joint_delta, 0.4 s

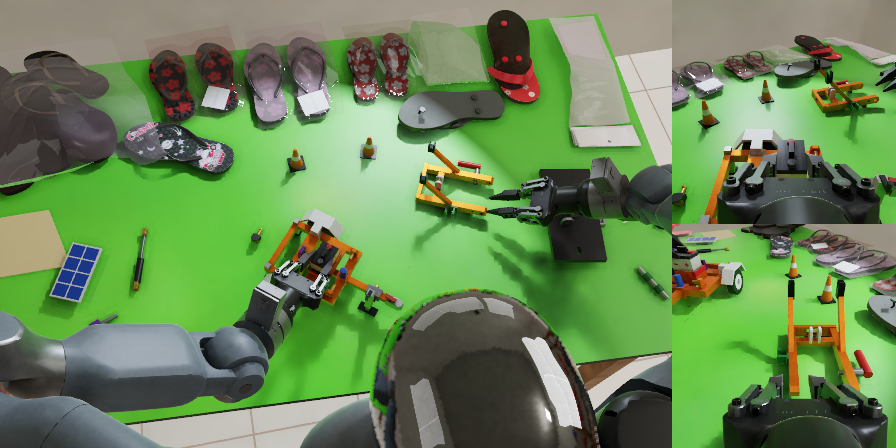R joints -152 -26 73 72 75 27 -41, 504 -305 54, 37 74 -57, 89 -45 -1, 28. L joints -27 -38 107 -124 -76 -15 -37, 433 40 106, 67 -54 -50, -63 -78 -1, 32. Camera -38 104 1206, 43 -8 -90, -18 -98 0

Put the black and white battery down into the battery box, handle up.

R500500500500500500500501 L509494500509504494498468
